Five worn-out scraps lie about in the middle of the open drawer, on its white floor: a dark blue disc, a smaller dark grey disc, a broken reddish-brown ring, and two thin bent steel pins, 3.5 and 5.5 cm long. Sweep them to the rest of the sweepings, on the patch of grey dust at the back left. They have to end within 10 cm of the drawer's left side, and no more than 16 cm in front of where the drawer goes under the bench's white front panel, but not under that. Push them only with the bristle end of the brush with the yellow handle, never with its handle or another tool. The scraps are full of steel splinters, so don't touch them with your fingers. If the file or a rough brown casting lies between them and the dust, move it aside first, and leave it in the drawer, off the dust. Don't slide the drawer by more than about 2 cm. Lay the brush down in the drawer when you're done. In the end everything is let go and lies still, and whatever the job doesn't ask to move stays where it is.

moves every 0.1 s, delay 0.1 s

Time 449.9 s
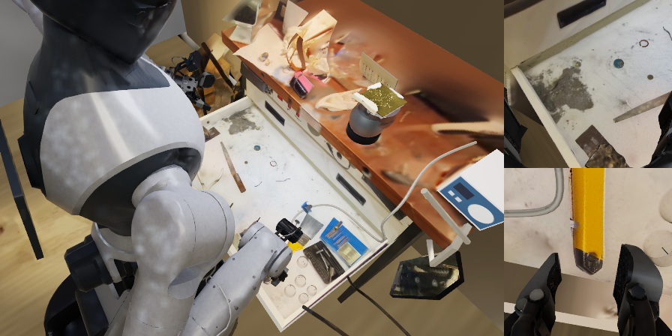C555 R515730324510599512574501433049e458659252 L469686457594533495493503400120e365599457

R500507501
R501504502e512497492
R501504501e514495490
R501506499
R500507500
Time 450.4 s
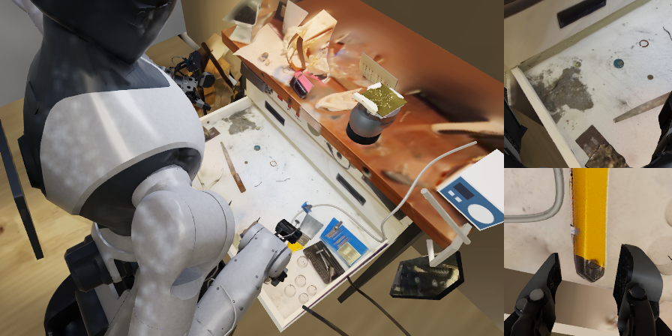C555 R515733324510599512574501433049e461658250 L469686457594533495493503400120e365599457

R500507500
R501507500e510497494
R501505500e512495492
R501503499
R501503500
